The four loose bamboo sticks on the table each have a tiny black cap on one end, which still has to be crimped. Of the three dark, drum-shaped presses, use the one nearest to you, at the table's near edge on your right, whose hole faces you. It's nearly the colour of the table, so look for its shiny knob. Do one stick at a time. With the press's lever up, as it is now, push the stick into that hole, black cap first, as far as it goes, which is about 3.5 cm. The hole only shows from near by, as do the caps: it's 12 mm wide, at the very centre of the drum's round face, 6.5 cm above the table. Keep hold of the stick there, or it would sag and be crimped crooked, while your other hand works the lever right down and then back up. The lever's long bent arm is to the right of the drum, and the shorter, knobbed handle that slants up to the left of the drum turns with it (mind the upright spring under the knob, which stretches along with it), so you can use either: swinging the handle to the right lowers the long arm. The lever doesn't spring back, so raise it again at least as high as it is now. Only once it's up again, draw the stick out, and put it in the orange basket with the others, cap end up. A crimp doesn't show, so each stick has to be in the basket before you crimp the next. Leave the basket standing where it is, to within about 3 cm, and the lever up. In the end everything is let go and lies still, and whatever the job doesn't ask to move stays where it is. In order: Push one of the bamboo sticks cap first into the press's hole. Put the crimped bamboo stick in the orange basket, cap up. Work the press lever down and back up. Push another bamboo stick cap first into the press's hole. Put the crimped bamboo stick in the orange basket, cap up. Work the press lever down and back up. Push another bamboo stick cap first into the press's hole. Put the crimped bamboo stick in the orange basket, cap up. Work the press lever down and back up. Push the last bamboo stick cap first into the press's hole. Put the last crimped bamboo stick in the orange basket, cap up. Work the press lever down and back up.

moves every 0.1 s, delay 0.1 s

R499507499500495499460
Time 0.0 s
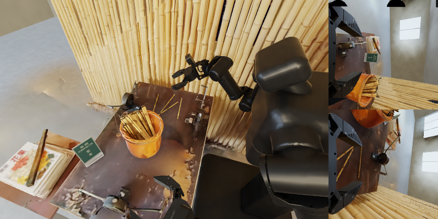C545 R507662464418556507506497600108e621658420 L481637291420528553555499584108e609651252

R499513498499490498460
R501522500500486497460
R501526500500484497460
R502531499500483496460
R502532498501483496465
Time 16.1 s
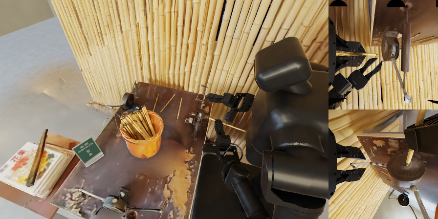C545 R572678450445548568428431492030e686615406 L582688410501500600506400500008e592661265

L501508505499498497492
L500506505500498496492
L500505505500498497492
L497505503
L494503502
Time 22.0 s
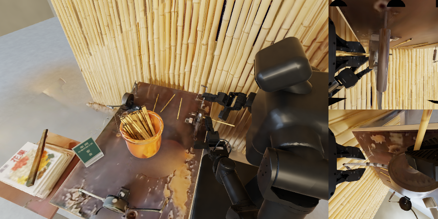C545 R567683458445548568428431492030e681622412 L569692418497500600501400500008e582664274

L494500502e490500501
L500500500500500500492
L500500500
hold
hold
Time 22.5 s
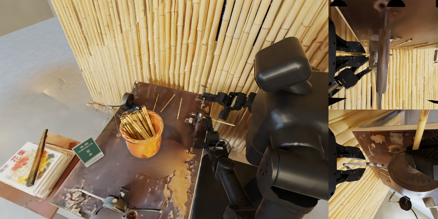C545 R567683458445548568428431492030e681622412 L569692419498500600500400500008e580664275

R500500500500500500477
R500500500500500500477
R500500500500500500483
hold
R500506501496500502500
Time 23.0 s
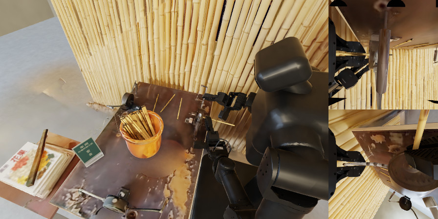C545 R567683458445548568429431492010e681622412 L569692419498500600500400500008e580664275

R501512502492500503500
R501516502489500504500
R500518501488500504500
R500519500488500504500
R500519500488499505500
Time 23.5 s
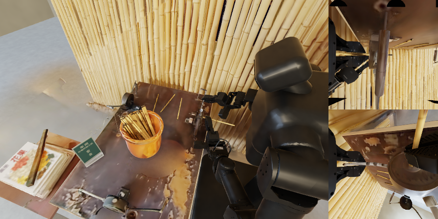C545 R567690459442556560433426505010e682619417 L569692419498500600500400500008e580664275

R500519499488499505500
R500518498488499504500
R500510499493500502500
R500508499495500501500
R499511498493500502500
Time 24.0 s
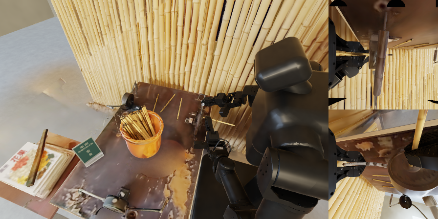C545 R567698458438562549439423519010e682616421 L569692419498500600500400500008e580664275

R499509498495500502500
R500507498496499502500
R500507498495499502500
R500506498496500501500
R500506498497500501500
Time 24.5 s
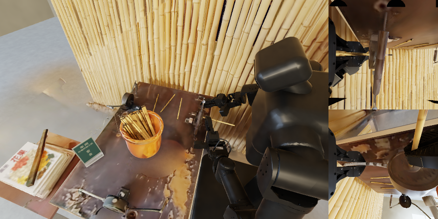C545 R567702457436563543441423525010e682615421 L569692419498500600500400500009e580664275

R500507498496500501500
R500506498496500501500
R500505498
R500504499498500500500
R500504499
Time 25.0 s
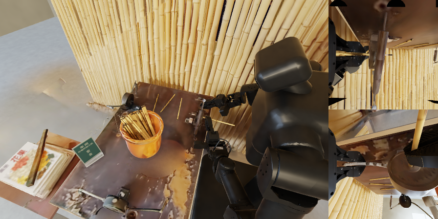C545 R566704457434564539443424529010e682615422 L569692419498500600500400500009e580664275

R500503499
R500503499
R500503499
R500503499
R500503499
R501503499
R501502499
R501502499
R501496501503500498500
R502490502508500497500
R502483503512500496500
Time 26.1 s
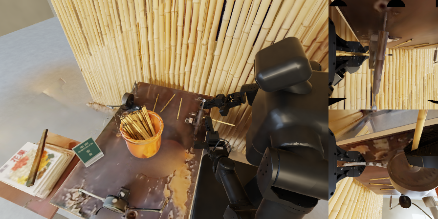C545 R566703457435564541441424527010e681616422 L569692419498500600500400500009e580664275

R503480503514501495500
R502478502514501494500
R502479501514501494500
R501479500514501495500 Le493500500
R501480499514501495500 Le493500500
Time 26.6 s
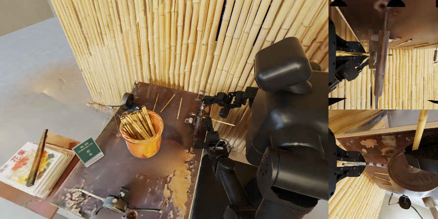C545 R567692458441557557434425506010e681617419 L569692419497500600499400500009e580664275

R500480498514501495500
R500480497513501495500
R500484497511501496500
R500487497509501496500
R500494499505501498520
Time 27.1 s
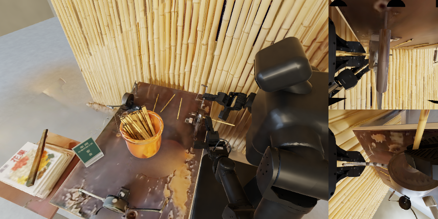C545 R567681457445547569428432489010e681622414 L569692419498500600500400500009e579664274

R501499500501501500520
R506496493500501500515 L509500497
R510492486500501500505 L518500493
R510488479497501500500 L529500490
R506484476495502500500 L536501488
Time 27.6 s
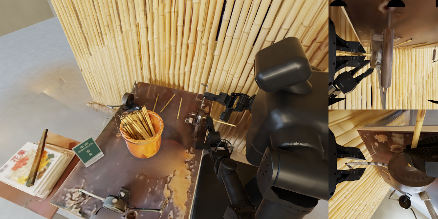C545 R568678454446545571427433487028e682622410 L571692417496500600501400500009e580664273

R492482479491502501500 L532489486504503501491
R479484483488502501500 L525478485509503504491
R469485489487502502500 L513470487510501506491
R464488493486502502500 L507469488509501507491
R462492498485501502500e469539520 L500466488509500508491
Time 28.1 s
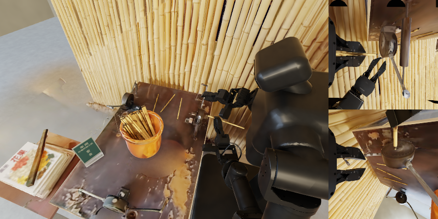C545 R562672445449559563426433502028e679626409 L580683411498488599508401489009e584663268

R461494502485501502500e463538525 L495467489508499509491
R461498505485499500500 L491468491507498509491
R461501507485499500500 L488469492507497509491
R464505511485499499500 L485470492506497509491
R466509512484499499500 L484471492505497509491
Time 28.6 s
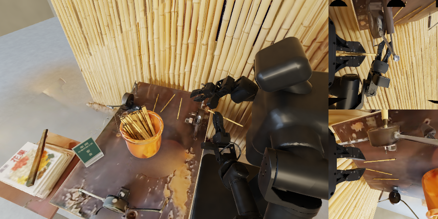C545 R544674444451576542424439522028e661642420 L574667406496475597525406477009e582662263

R467511515485499498500 L481471493505496510491e500498494
R469513514484498497500 L481472494504495509491e502498495
R469513515484498496500 L479474494503495508491
R470514516484499496500 L480475493503495509491
R469514515483499495500 L477475494503495509491
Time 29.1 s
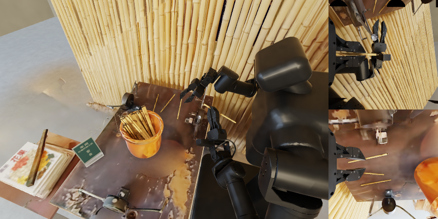C545 R529683447456589513419454536028e642647432 L563652402493467594543414473009e579661260

R470513514483499495500e459496527 L477476495502495509491
R469511514483499495500e459492528 L476476495502495509491
R470512512483499494500 L476477495502494509491
R471510509484499495500 L475478495501494509491e497499498
R472508508485500495500 L475478495500494508491e496499498
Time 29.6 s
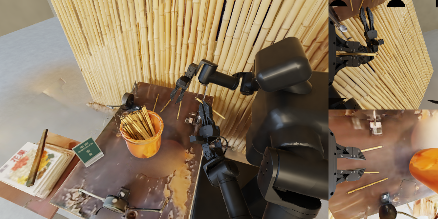C545 R515690452465592483414476545028e622646443 L550640399489462592559423476009e574660259

R475507506487500495500e464486517 L473479495500493508491
R477505504489500496500e468483517 L475480496500494509491
R482505506492500496500 L473481496500493509491
R483505503492500497500 L472481496499493508491
R486504500493500498500 L472482496499493507491
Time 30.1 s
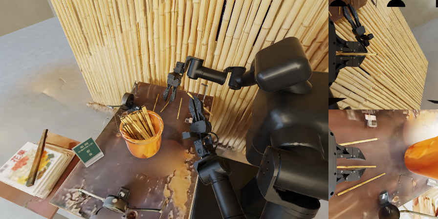C545 R504694455473589464413492548028e606641449 L535630396482460590573433485009e570659259

R488504499494500498500e482489507 L472482496499492508491
R491504499495499498500e486488508 L471484496498492508491
R494505503498499498500 L471484496497492508491
R496505501 L470485496497492508491e495500503
R497506498498500499500 L470485496497492507491e496501505
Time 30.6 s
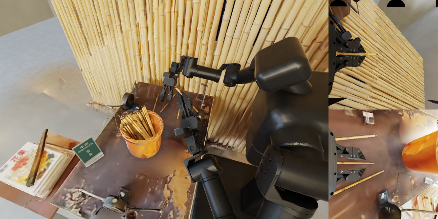C545 R500696455475587457412499548028e598637450 L519621394475460588583444498009e564658259

R498504497 L468487495497490506491
R499502497e501495505 L469488496496490506491
R499500498e503494507 L469490497496490506491
L468490496495490506491
L467494497494489505491
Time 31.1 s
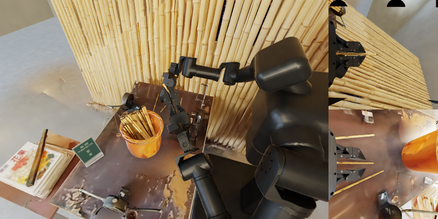C545 R499697455476586456412500548028e598635452 L502614391463462585587454517009e560658261

L466495496494489505491
L466499496493488504491
L465501495492487503491
Re503495506 L467505496491486502491e497501507
Re503494506 L467508495490486502491e498502509
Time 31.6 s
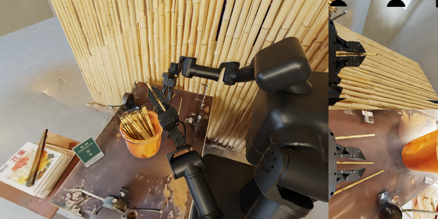C545 R499697454476586455412500548028e597635452 L484612388447469579583463542009e554656263

R501501502 L469514494490485500491
L470517493489484498491
L477524495489485496491
L482526495489485496491
L488533497489487494491
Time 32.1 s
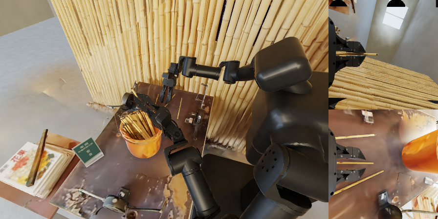C545 R499697454476586456412500548028e598634453 L468620383425485564565472570009e553657267

L493535498490488493491
Re503495505 L498535498491490494491
Re503495505 L502537499492492493491
R502500502 L503537499493493493491e515507511
L504533500495494494491e515507511
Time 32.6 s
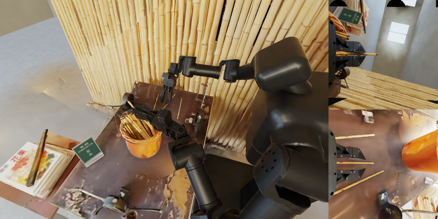C545 R499697455476587456412500548028e598633454 L464636380412502548547478586009e555659271

L504530499496495495491
L504527500496497496491
L505518502497499497491
L504516502498499498491
L504516502498499498491
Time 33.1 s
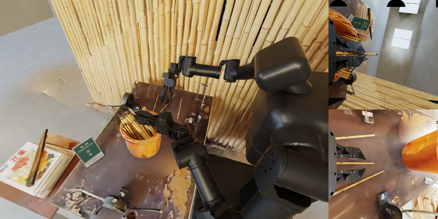C545 R499697455476586456412500548028e598632454 L464646379409509541539479590009e560661274

L505515502
L504512502
L504512501499500499491e498499497
L505513502e497499497
L504512503
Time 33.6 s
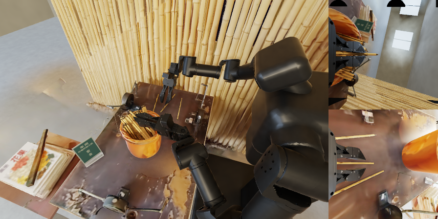C545 R499697455476586456412500548028e598632454 L465650378409511540537479591008e560661274

Re502496504 L504511503498500498492
Re502495504 L503510502
L504509503
L503510502
L503509502
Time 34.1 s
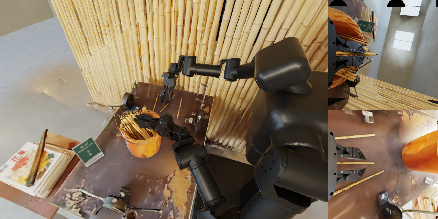C545 R499697455476587456412500548028e599631455 L465652379409512539536480591009e560661274

L503507502
L504505503
L504505503
L504505502
L503505502
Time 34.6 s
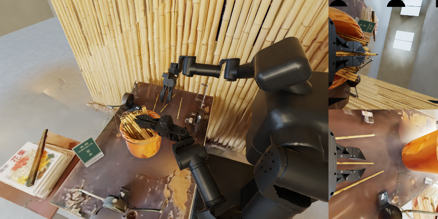C545 R499697455476586456412500548028e599631455 L465653379409512539536480591009e560661274

L502504502
L502502501
hold
hold
hold
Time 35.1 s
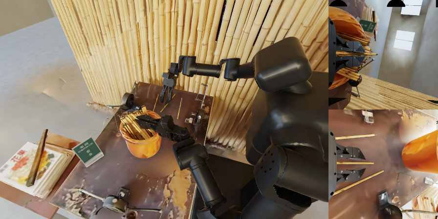C545 R499697455476586456412500548028e598631455 L466654379409513539537480591009e560661274

hold
R500508498 L500500500500500500514
R501516497 L500500500500500500512
R502521496 L500500500500500500510
R502521497
R502515498 L503496498500500500511
R501510498 L507493496500500500511
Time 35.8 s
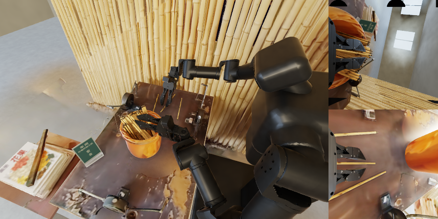C545 R500704454476586456412500548028e598633454 L466654379409513539537481591020e560661274

R500505499500500500472 L512489496500502500508
R500502498500500500472 L515487497500503499500
R500500498500500500480 L514488503499507497500
R500501499500500500493 L511490508498511496500
R500491499500500500493 L507489509498511497500
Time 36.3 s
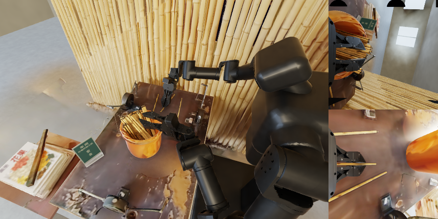C545 R500706454476586456412500548008e598633454 L473650380413517547543480588028e560660269

R500481499500499500493 L507488510498511497500
R497472491496497504493 L508490511498512496500
R494469483493495507493 L507489510498512497500
R494471478492493510493 L506490510498512497500
R494473476492492511493 L507490511498512497500
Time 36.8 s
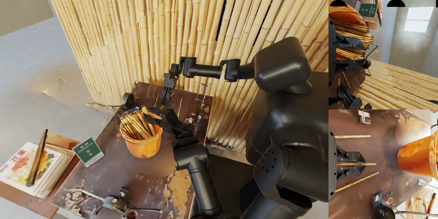C545 R498695449473582449410497544008e600632455 L479648386428526564560480577028e553657266

R496475476492491512493 L506490511498511497500
R497475474492490514493 L507490511498512497500
R498476473492490515493 L508490511498512497500
R500478475493490515493 L506491510498511497500
R501479476495490516493 L507491511498511496500
